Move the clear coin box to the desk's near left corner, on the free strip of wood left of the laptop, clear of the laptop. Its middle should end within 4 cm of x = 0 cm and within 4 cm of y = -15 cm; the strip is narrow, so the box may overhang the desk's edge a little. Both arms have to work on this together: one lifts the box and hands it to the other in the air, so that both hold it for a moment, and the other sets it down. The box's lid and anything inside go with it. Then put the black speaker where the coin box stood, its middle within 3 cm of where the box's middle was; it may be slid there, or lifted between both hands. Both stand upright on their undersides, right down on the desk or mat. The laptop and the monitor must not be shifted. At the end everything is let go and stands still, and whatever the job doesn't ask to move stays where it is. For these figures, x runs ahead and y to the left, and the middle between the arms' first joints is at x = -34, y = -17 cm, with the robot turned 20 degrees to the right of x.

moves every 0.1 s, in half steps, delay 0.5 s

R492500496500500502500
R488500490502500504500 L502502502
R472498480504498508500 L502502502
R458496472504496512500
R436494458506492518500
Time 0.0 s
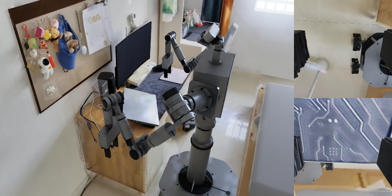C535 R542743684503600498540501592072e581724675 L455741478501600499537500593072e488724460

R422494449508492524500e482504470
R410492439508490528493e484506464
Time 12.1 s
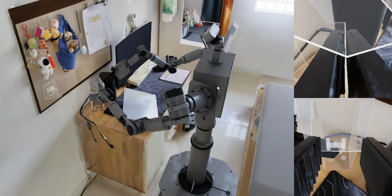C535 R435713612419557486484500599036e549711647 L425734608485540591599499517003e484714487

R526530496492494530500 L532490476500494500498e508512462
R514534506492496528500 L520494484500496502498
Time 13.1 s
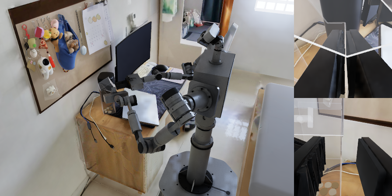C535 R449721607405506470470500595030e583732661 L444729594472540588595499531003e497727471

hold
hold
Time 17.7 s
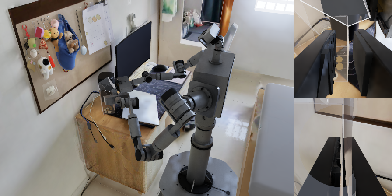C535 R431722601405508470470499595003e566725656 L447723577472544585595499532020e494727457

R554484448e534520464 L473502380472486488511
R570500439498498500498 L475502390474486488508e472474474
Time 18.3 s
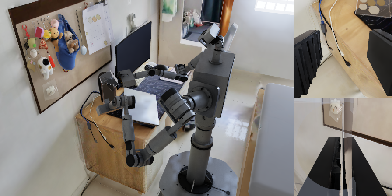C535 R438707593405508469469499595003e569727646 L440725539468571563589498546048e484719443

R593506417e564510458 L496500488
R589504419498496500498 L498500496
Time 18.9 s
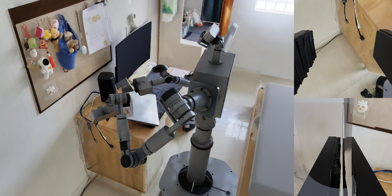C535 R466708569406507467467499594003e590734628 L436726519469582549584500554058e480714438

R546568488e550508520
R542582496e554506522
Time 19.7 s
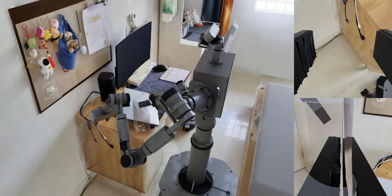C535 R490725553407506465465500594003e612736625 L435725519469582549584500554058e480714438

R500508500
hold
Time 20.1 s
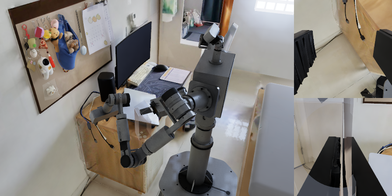C535 R491737554406507466465500594003e618735624 L435725519469582548584500554058e480714438

R500500500500498500518e494502508
R500500500500498500518e494502508
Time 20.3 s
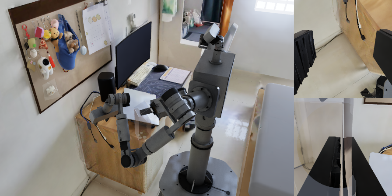C535 R491737554407506465465499594003e618736624 L435725519469582548584500554058e480715438

R500500500500500500507
hold
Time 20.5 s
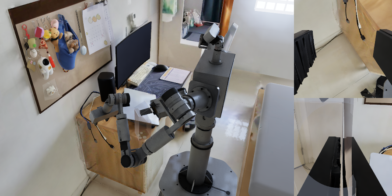C535 R491737553407506465465499594003e618736624 L435725519469582548584500554058e480715438

hold
hold
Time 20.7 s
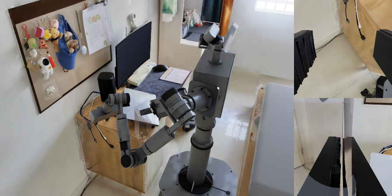C535 R491738553407506465465500594008e618736624 L435725519469582548584500554058e480715438

hold
hold
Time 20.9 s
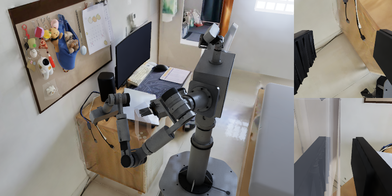C535 R491738554407506465464500593020e618736625 L435725519469582548584500554058e480715438

R508496504
R518494506
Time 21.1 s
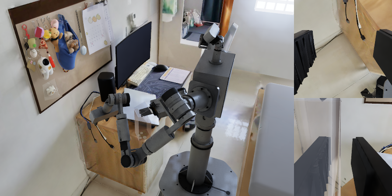C535 R491738554407506465465500594020e618736624 L435725519469582548584500554058e480715438

R536494512
R550496518e532504540
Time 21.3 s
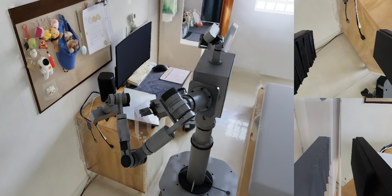C535 R491738554407506465464500593020e618736624 L435725519469582548584500554058e480715438

R556498522e536502546
R558496520
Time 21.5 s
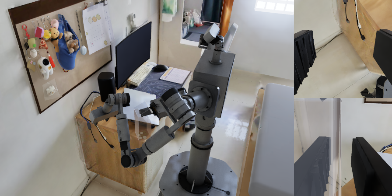C535 R491738554407506465464500593020e618736625 L435725519469582548584500554058e480715438

R558498524
R556498528500502498500
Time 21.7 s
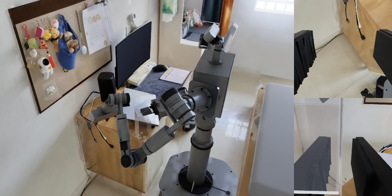C535 R494737555407506464464501593020e620736626 L435725519469582548584500554058e480715438

R536494538502506494500e526496538
R520492546502508492500e502502546
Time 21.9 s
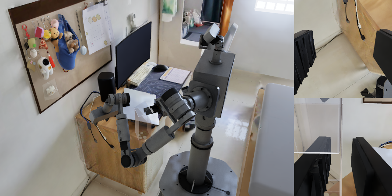C535 R499737557407506465465501594020e624736630 L435725519469582548584500554058e480715438

R502482560502512490500
R487482578504518486500
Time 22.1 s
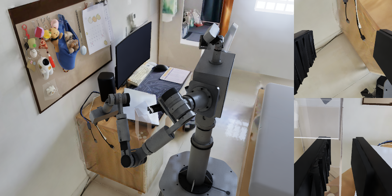C535 R505736559407506465465500593020e629735633 L435725519469582548584500554058e480715438

R475476594504524484493
R467476606502530480493
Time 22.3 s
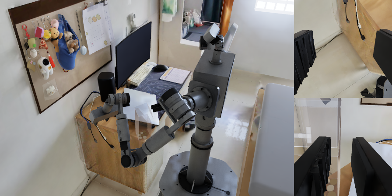C535 R511736562406508466466501594020e634734636 L435725519469582548584500554058e480715438

R449484602500536480494
R435492592498540482500e432512448
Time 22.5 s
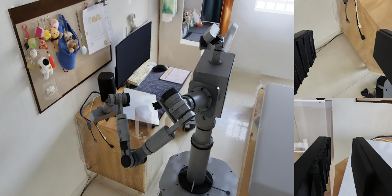C535 R512734568406511469469501595020e634734640 L435725519469582548584500554058e480715438

R421502579496544484500e406510437
R409506569494546488500
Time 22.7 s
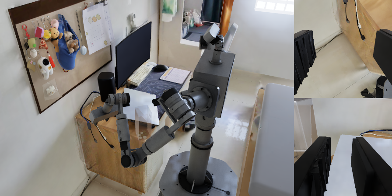C535 R510733577404518477477501597018e633735642 L435725519469582548584500554058e480715438

R406512563494546488500
R408516561494546486500e342486477
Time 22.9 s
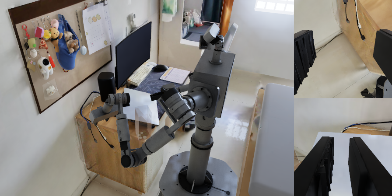C535 R506731588404525489489501599014e630735640 L435725519469582548584500554058e480715438

R404512561494546488495e324474501
R400504561496546490495
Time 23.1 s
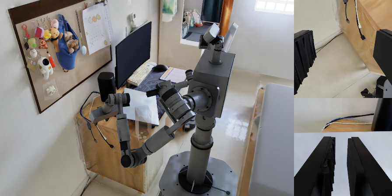C535 R499732598406532504505501600012e622736633 L435725519469582548584500554058e480715438

R404510563496544488500
R406514561496540488500e360428497
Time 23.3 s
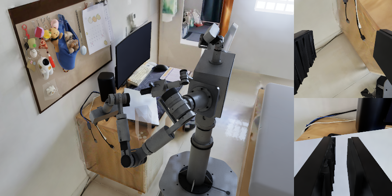C535 R489733606409538520523503597011e611736626 L435725519469582548584500554058e480715438

R416524563498526492496e390442525
R424528567500514498500
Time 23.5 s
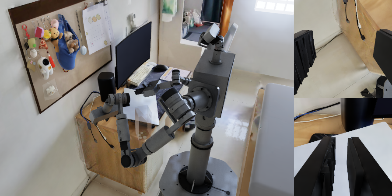C535 R480737613417544534540504592009e595734623 L435725519469582548584500554058e480715438

R444534560500506498500
R456534550
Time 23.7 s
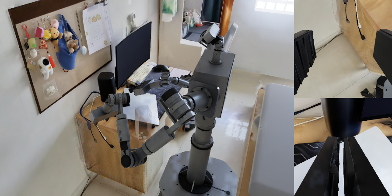C535 R469738621427548548556502583004e579729622 L435725519469582548584500554058e480715438

R470522534e476488532
R484514522e482492528
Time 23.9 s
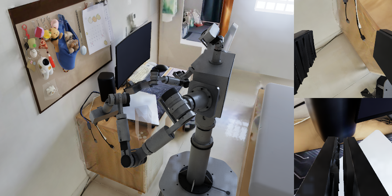C535 R460741626435552556566501575002e566722622 L435725519469582548584500554058e480715438

R490504512
R498502504
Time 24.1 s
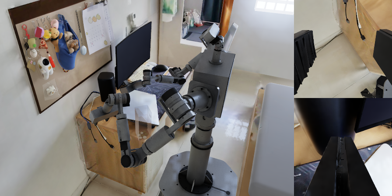C535 R454744632438553558569501573000e560719625 L435725519469582548584500554058e480715438

hold
hold
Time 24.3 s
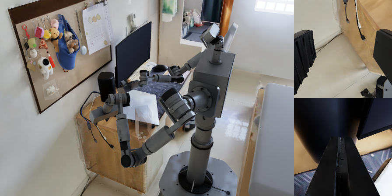C535 R449748637438553558569500572000e557717627 L435725519469582548584500554058e480715438

R492500508
R484500516
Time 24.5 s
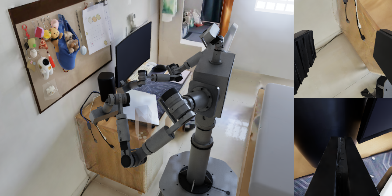C535 R447749640439553559569500572000e555716630 L435725519469582548584500554058e480715438

R480496518
R480492514
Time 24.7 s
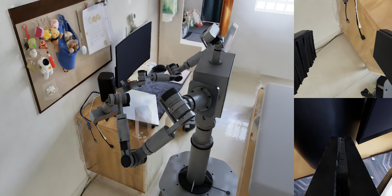C535 R447750640439553559569500572000e555716630 L435725519469582548584500554058e480715438

R482484506
R482478500500498500500
R484480494500494500500e490492512
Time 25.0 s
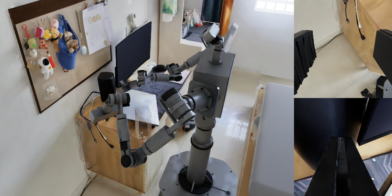C535 R446750641439553559569500572000e554716631 L435725519469582548584500554058e480715438

R486484490500492500500
R482490476500484500500
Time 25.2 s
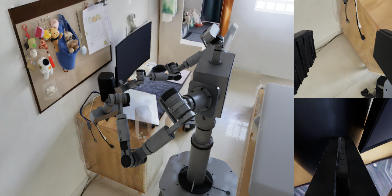C535 R444749642439553559569500572000e553714631 L435725519469582548584500554058e480715438

R480498460500478502500
R478500456500476502500
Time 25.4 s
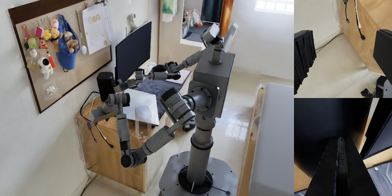C535 R442748643439553558569500572000e551713632 L435725519469582548584500554058e480715438

R476504456500476498500
R472504458500476500500
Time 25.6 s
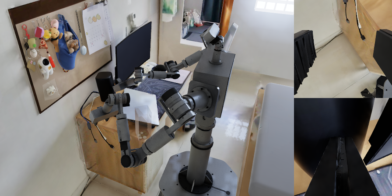C535 R441746642438554557568500574000e550712633 L435725519469582548584500554058e480715438

R470502460500474500500
R466502466500474500500
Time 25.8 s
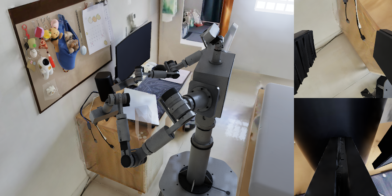C535 R438744639433553552562501578000e550712633 L435725519469582548584500554058e480715438

R460502470500476500500
R468508474502482500500
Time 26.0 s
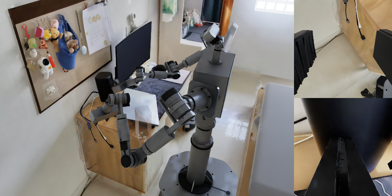C535 R436745634429553546555501584000e551713634 L435725519469582548584500554058e480715438

R478508476500486500500
R488510472500492500500
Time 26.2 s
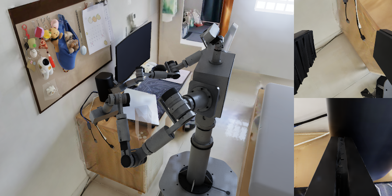C535 R433745630425553541549501587000e551714634 L435725519469582548584500554058e480715438

R494508470500496500500
R500504468
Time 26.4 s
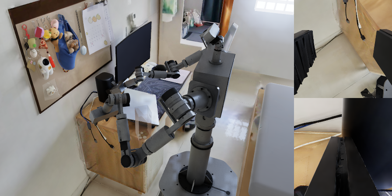C535 R429745625421553531537501593000e551713636 L435725519469582548584500554058e480715438

R504502470
R504500482
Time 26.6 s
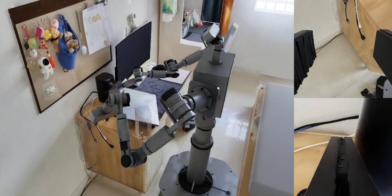C535 R426746623419553526531501595000e549712636 L435725519469582548584500554058e480715438

R502500494
hold
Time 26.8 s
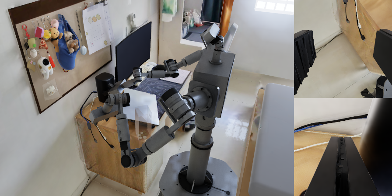C535 R425747621419553525529500596000e549711635 L435725519469582548584500554058e480715438

hold
R510500506500504500500
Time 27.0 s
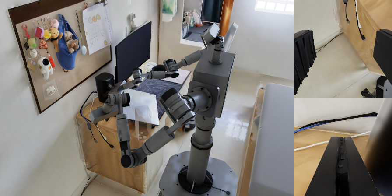C535 R425747617418553524529501596000e549711634 L435725519469582548584500554058e480715438

R518502514500508500500
R540504530500518500500
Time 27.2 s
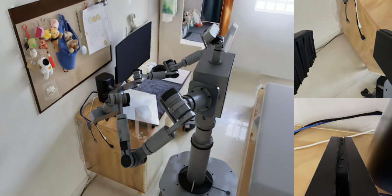C535 R425748615418553524528501596000e549711632 L435725519469582548584500554058e480715438

R558506542500526500500
R566510544500532500500
R566510544500538500500
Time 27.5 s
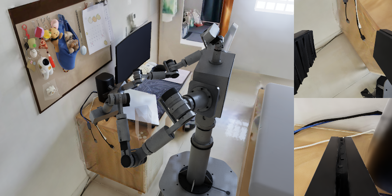C535 R425747616419553524529501596000e549711632 L435725519469582548584500554058e480715438

R550508546500536500500
R534506550500532500500
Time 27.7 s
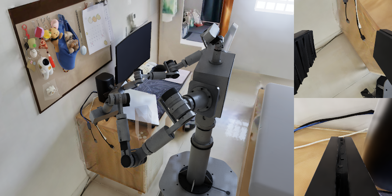C535 R428747618420553528534501594000e550712633 L435725519469582548584500554058e480715438

R512506548500524500500
R492504542500516500500
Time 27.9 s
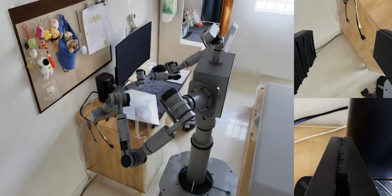C535 R435748623424553537544501590000e553715632 L435725519469582548584500554058e480715438

R482500530500508500500e476478510
R480496518
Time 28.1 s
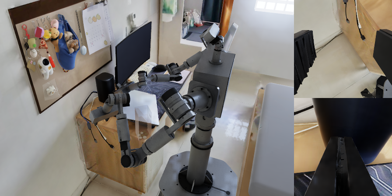C535 R441749628430553547556501583000e554716630 L435725519469582548584500554058e480715438

R480486508502498500500
R482478502
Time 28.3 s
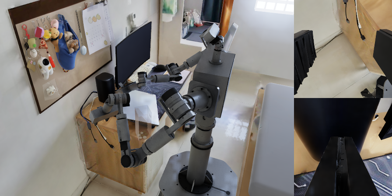C535 R444750634435553555565500576000e553715629 L435725519469582548584500554058e480715438

R482478498500496500500
R484480494500494500500
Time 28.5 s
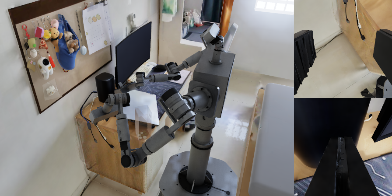C535 R443751637438553558569501573000e551713629 L435725519469582548584500554058e480715438

R482490482500486500500
R478496468500478500500
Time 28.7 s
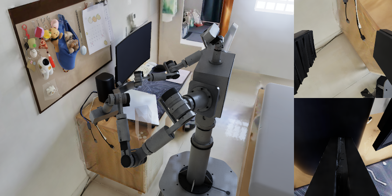C535 R441750639438553558569501572000e549711630 L435725519469582548584500554058e480715438

R478500462500474500500
R478502462500472500500
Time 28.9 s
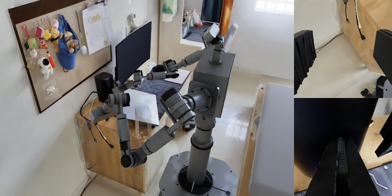C535 R439748639438553558568500573000e548710630 L435725519469582548584500554058e480715438

R474502464500472500500
R472502468500472500500
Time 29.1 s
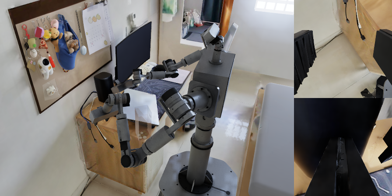C535 R437746637436553555565500576000e548709631 L435725519469582548584500554058e480715438

R468502472500472500500
R464500476500472500500
